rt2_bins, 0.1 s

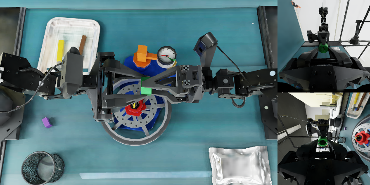R 0 -12 264, 1 100 0, 2 0 -100, 38. L 0 2 265, -1 -100 0, -100 1 0, 38. Camera -163 5 775, 28 1 -96, 0 -100 -1

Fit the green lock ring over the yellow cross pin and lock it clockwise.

0 128 128 128 129 127 128 255 128 128 128 127 129 128 53
